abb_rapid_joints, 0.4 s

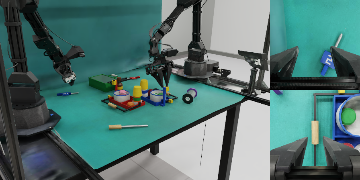R joints -6 5 38 33 53 -113, -57 -163 59, -43 1 -90, 7 100 -1, 25. L joints 45 0 46 -23 12 73, 258 187 71, 32 -44 -84, -93 3 -37, 54. Camera -876 703 463, 72 -60 -35, -64 -77 0
T_ROB_R: MoveAbsJ [-5.7,5.1,38.1,32.5,52.9,-112.8], vmax, fine, tool0;
T_ROB_R: g_MoveTo 25.5;
T_ROB_L: MoveAbsJ [44.6,0.3,45.6,-22.9,12.0,72.9], vmax, fine, tool0;
T_ROB_L: g_MoveTo 54.2;

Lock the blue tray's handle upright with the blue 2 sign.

T_ROB_R: MoveAbsJ [-5.4,5.7,39.1,34.4,51.4,-115.1], vmax, fine, tool0;
T_ROB_R: g_MoveTo 25.3;
T_ROB_L: MoveAbsJ [56.6,8.8,32.5,-31.3,47.3,100.9], vmax, fine, tool0;
